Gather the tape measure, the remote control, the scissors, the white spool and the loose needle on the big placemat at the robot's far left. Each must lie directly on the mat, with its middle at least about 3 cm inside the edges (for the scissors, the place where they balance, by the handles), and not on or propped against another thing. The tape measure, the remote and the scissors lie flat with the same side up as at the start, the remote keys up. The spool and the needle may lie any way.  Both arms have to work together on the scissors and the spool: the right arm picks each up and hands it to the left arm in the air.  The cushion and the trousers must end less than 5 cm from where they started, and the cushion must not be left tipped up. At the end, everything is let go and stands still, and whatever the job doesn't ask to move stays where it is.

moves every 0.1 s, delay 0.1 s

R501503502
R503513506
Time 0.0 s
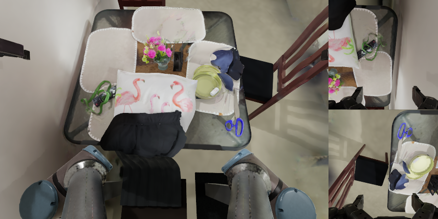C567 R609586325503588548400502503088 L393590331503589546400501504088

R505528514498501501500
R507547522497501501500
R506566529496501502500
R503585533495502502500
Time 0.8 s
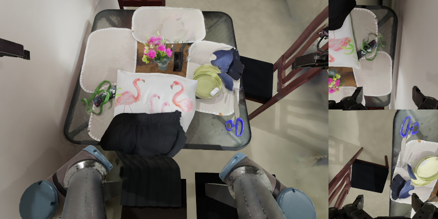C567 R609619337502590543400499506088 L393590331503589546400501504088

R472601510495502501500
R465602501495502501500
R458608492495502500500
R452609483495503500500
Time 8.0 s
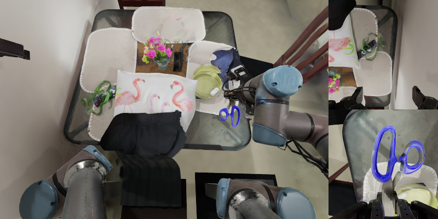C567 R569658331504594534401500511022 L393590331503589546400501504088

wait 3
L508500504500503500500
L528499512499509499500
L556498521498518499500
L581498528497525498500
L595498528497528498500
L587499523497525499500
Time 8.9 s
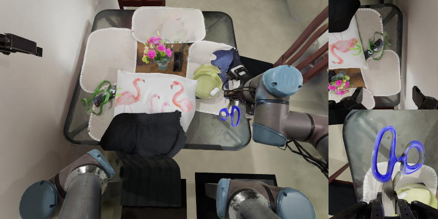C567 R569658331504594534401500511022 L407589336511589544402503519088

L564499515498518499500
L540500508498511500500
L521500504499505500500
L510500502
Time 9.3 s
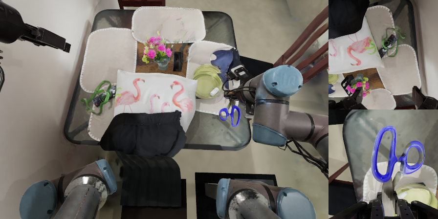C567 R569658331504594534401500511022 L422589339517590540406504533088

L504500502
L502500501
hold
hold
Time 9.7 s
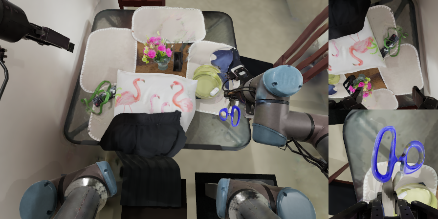C567 R569658331504594534401500511022 L423589339518590540406504533088

L500499502499500499500
L503498506496499497500
L508497512490497495500
L515497519484495492500
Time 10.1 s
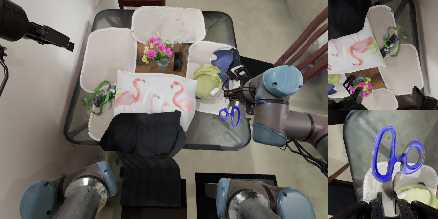C567 R569658331504594534401500511022 L424589340518591538406505533088

L522497527477493490500
L529500534471490489500
L537504540465488489500
L545510544460487491500
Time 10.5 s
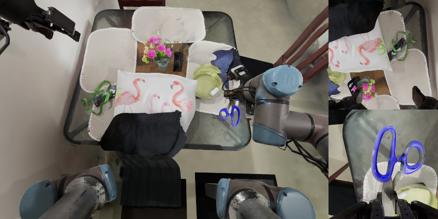C567 R569658331504594534401500511022 L429588346523594524405517526088

L553517546456486494500
L560525545453485498500
L566533542452486502500
L570539537452486507500
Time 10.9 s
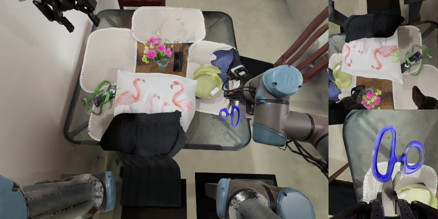C567 R569658331504594534401500511022 L441591357528596493404529507088

L572545530454488511500
L571548522457489514500
L567548515462491515500
L559545508467493515500
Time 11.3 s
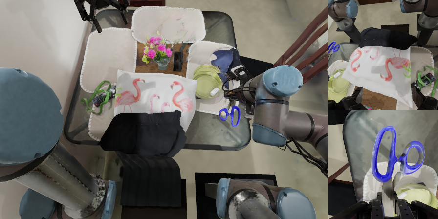C567 R569658331504594534401500511022 L458601365524588460403520486088

L549538504473495514500
L536529501481496511500
L523519500488498508500
L513511499493499504500
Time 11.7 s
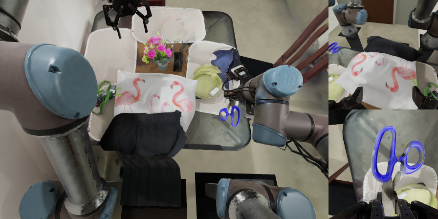C567 R569658331504594534401500511022 L470611367516579441402504479088

L506505499496499502500
L502502499
hold
hold
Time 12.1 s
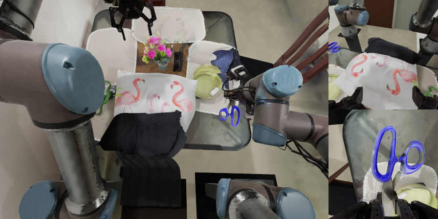C567 R569658331504594534401500511022 L473613366514577438402500478088

hold
R496497504
R485488513500498500490
R467475527500495500490
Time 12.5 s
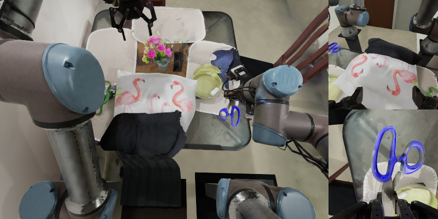C567 R569658331504594533401500511022 L473613366514576437403500478088

R443460542500492500490
R415447552500490500490
R387438557499487500490
R404449544500490500490
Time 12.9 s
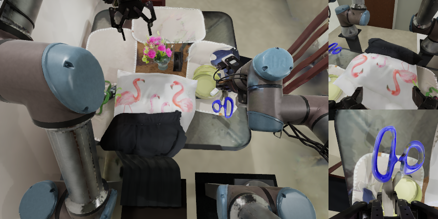C567 R557649340502594533400500505022 L473613366515576437403500477088

R385447539500489500490
R368446530500488500490
R391457521500490500490
R375455513500489500490
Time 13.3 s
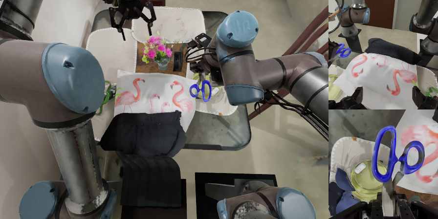C567 R530637351499594533400500496022 L473613366515576437403500478088

R367456502500489500490
R394466499500492500490
R391467491501492500490
R402472486501493500490
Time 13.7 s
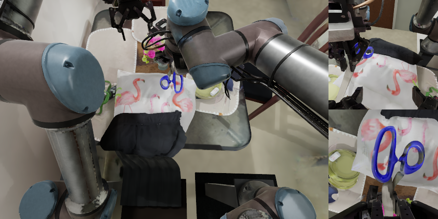C567 R498626353495594532401500486022 L473613366515576437403500478088

R419478485501494500490
R442484488501495500490
R465490492
R481494496
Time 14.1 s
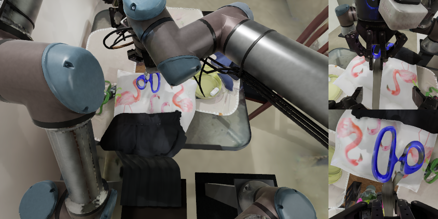C567 R481621350494594533402500482022 L473613366515576437403500478088

R491497498
R496498499
R498499500
hold
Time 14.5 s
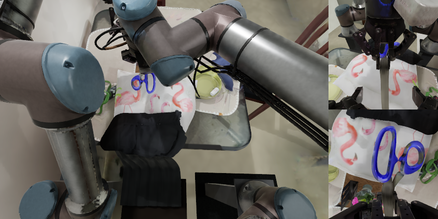C567 R478620349494594533402500481022 L473613366514576437403500478088

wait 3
L501505497
L504516488
L506527479
L506530476
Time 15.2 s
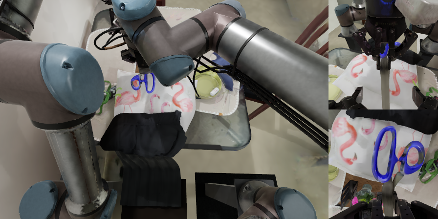C567 R478620349494594533402500481022 L473614365514576437403500478088

L505525480
L503517486
L502510492
L501505496
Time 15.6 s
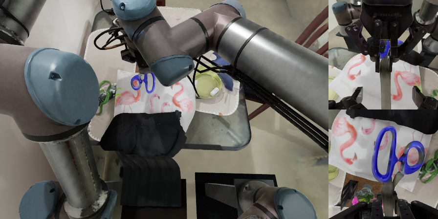C567 R478620350494594533402500481022 L474620360514576437403500478088

L501502499
hold
hold
L500500501500500500460
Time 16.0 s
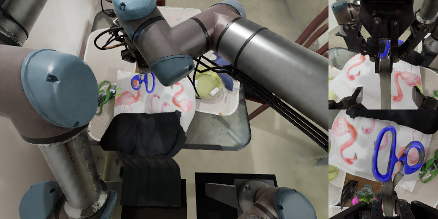C567 R478620350494594533402500481022 L474621360514576437403500478088

L500500501500500500460
L500500501500500500460
hold
L500500500500500500460
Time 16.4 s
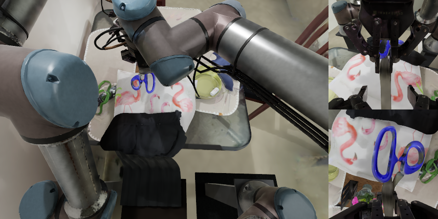C567 R478620350494594533402500481022 L474621360515577437403500478059

L500500500500500500460
L500501500500500500460
L500501500500500500460
L500501500500500500465
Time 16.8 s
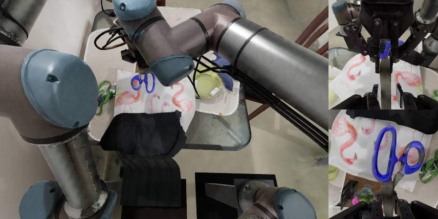C567 R478620350494594533402500481022 L474621360515577437403500478028

L499501500500500500480
L498501500500500501483
L498501500500500501484
L498501500500500501484
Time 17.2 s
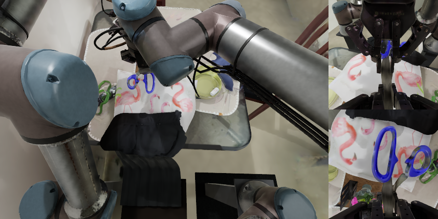C567 R478620349493594533402500481022 L475621360515577437403500477016

hold
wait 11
R501499501500501500533
R501499501500501500533
R501499501500501500533
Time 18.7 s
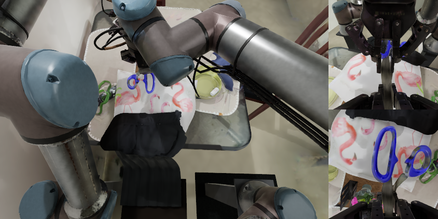C567 R478620349493594533402500481022 L475621360515577437403500477016

R501499501500501500533
R500499501500500500524
R500499501500500500510
hold
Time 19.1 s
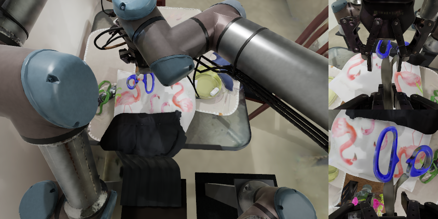C567 R478620349494594533402500481054 L474621360514577437403500478016

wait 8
R501493498
R502485496
R510464493
R519444489
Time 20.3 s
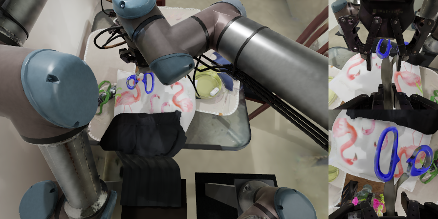C567 R478618349494594533402500481054 L474621360514577437403500477016

R533431488
R545425488
R538441491
R531455493
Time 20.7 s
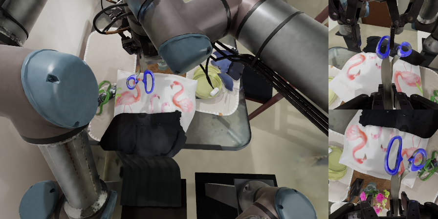C567 R485605347494594533402500481054 L474621360514577437403500477016

R521469495
R513481497
R508488498
R504492499
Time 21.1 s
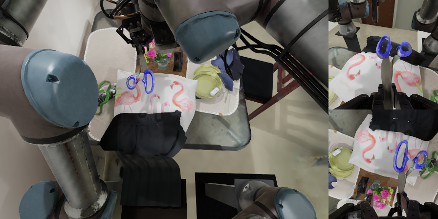C567 R491597346494594533402500481054 L474621360514577437403500477016

R502495499
R501496499
R501497499
hold
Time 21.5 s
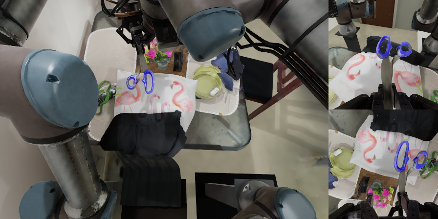C567 R491595345494594533402500481054 L474621360514577437403500477016

hold
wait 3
L494505508500502500490
L478521529501506500490
L452544559502512500490
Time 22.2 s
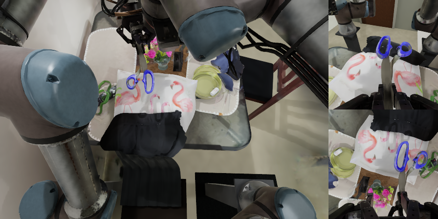C567 R492595345494594533402500481054 L473621361514577438402500478016

L421573589503519500490
L430565578502517500490
L407585591502521500490
L428566567501516500490
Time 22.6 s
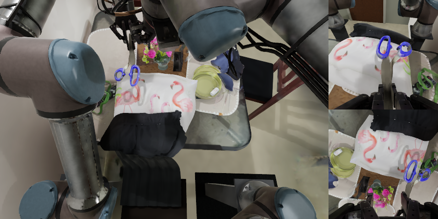C567 R492595345494594533402500481054 L460634377506578438400500490016

L406585576500520500490
L427567556500515500490
L406584563499519501490
L428565546498514501490
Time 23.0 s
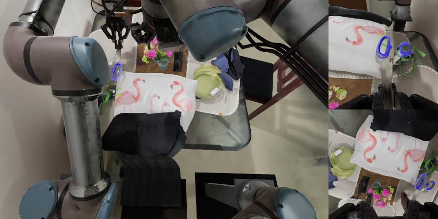C567 R492595345494594533402500481054 L441651395497579438400500505016

L413577548497516501490
L412578543497516501490
L421570535497515500490
L442552525497511500490
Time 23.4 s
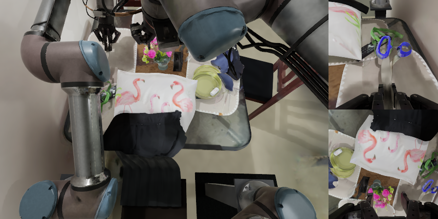C567 R492595345494594533402500481054 L421669407488578438402499518016

L464534514498507500490
L480519507499504500490
L490511503
L495506501
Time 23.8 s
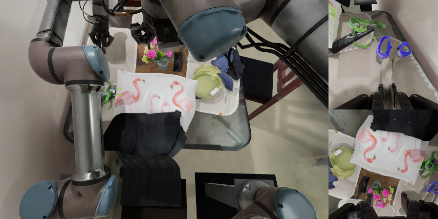C567 R492595345494594533402500481054 L410678412483577438403500526016

L498504500
L499504500
L500503499
hold
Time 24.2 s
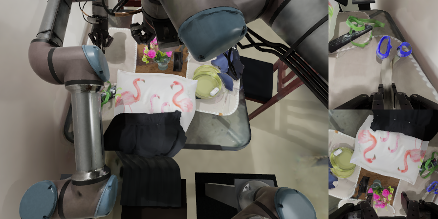C567 R492595345494594533402500481054 L409680412483577438404500526016

hold
hold
hold
L500498501
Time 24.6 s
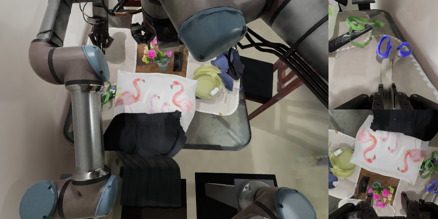C567 R492595345494594533402500481054 L409680412483577438404500526016

L500498501
L500498501
L500498501
hold
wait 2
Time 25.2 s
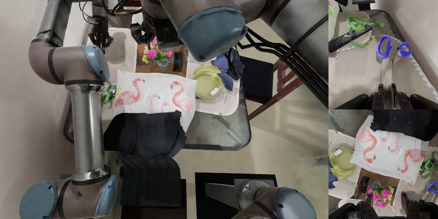C567 R492595345494594533402500481054 L409679412483577438403500526016

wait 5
L500505500
L500509500
L500514500
L500516499
L500515499
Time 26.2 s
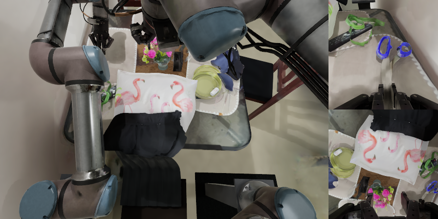C567 R492595345494594533402500481054 L409681412483577438403500526016

L500514499
L500510500
L500507500
L500505500500500500522
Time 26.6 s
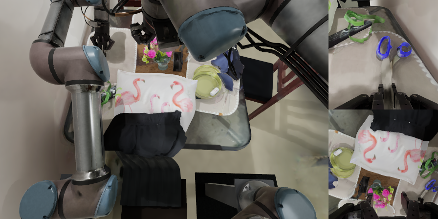C567 R492595345494594533402500481054 L409685412483577438403500526016

L500503500500500500522
L500502500500500500522
L500501500500500500522
L500501500500500500513
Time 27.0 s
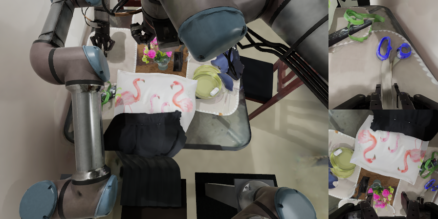C567 R492595345494594533402500481054 L409685412483577438403500526038

hold
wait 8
L500495500
L500491500
L502476499
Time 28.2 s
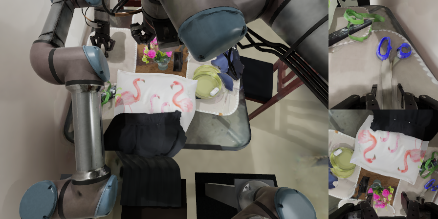C567 R492595345494594533402500481054 L409686412483577438403500526038

L504461497
L513449489500500500508
L522439481501500500508
L523447481501500500508
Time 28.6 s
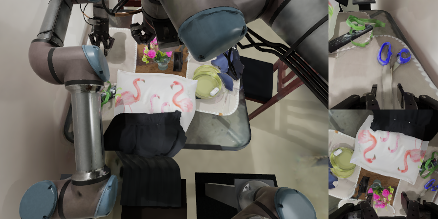C567 R492595345494594533402500481054 L411677410483576438403500526038

L520459482500500500508
L514472487
L509482492
L505489496
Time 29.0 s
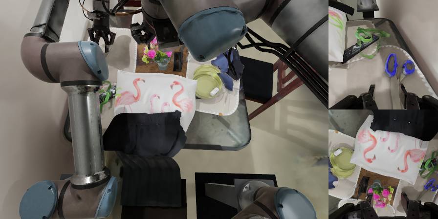C567 R492595345494594533402500481054 L415669407483576437403500526046

L503493498
L502494500
L501495500
L500497500
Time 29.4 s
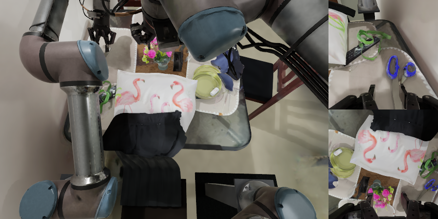C567 R492595345494594533402500481054 L415667406483576437403500526046

hold
hold
hold
hold
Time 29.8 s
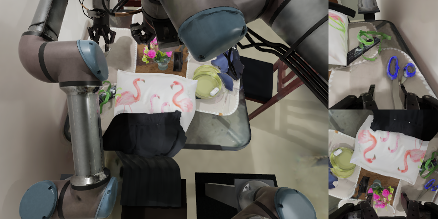C567 R491595345494594533402500481054 L416667406483576438403500526046

hold
R502504502
R509513508499498498500
R520529516497495496500
R535547525495492493500
R550566532492488491500
R564582536490485490500
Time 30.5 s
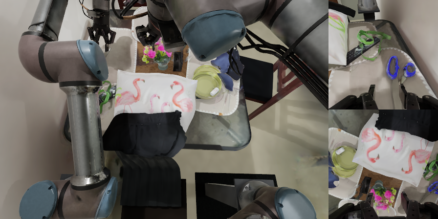C567 R496600348495595531403502478054 L415667406483576438403500526046

R577595536488482489500
R563577527490486492500
R570582523489485493500
R576587517488484494500
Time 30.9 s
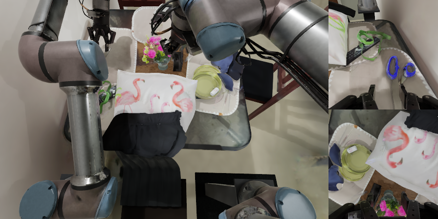C567 R513622357500598522407508464054 L415667406483576438403500526046

R585595512487481494500
R569576508489485496500
R571577501489484497500
R570575496489485499500
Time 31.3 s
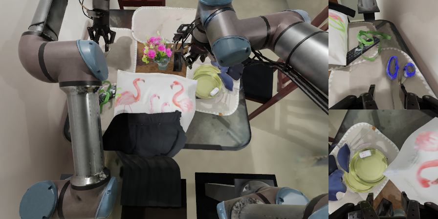C567 R530640360502599514413508452054 L415667406483576438403500526046

R570575491489484500500
R566571487489485500500
R556561485491487501500
R542546487493490501500
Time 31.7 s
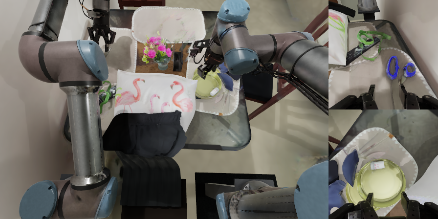C567 R548659358501600504421503439054 L415667406483576438403500526046

R528531490495494501500
R516519493497496501500
R508511496
R504506497
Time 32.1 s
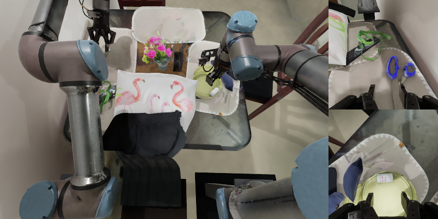C567 R554665356500600501424500435054 L415667406483576437403500526046

R502504498
R501503499
R501502499
hold
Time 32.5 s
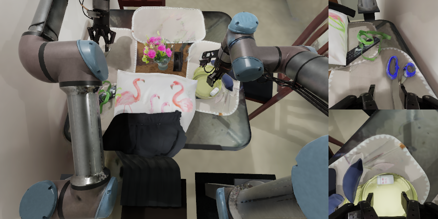C567 R555666356500600500424500435054 L415667406483576437403500526046

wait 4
R501511500
R504536497500497500500
R507559494500495500500
R508564492500494500500
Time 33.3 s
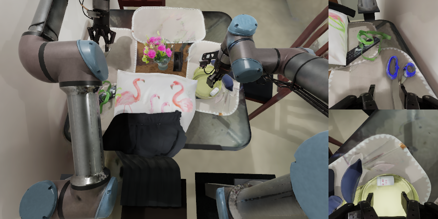C567 R555671355500600500425500434054 L415667406483576438403500526046

R506551493500495500500
R504534494500497500500
R502518497
R501509498
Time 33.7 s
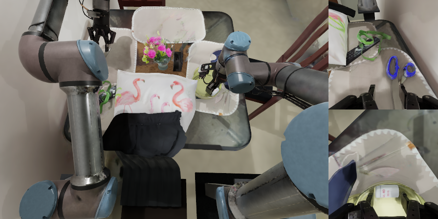C567 R556683354500600500428499431054 L415667406483576438403500526046

R501504499
hold
hold
hold
